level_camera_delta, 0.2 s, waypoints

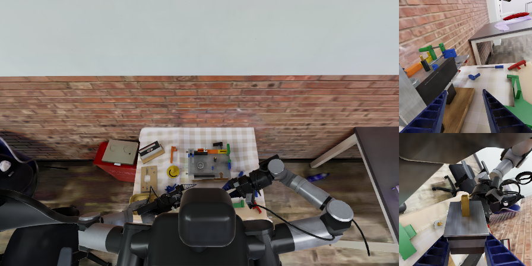R 109 996 165, -84 40 -37, -53 -74 41, 42. L -12 1113 214, 92 2 39, 38 25 -89, 51. Camera 1296, 0 89 45, 100 0 0

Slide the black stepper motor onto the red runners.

R521526486485509500488 L499499499501500501499
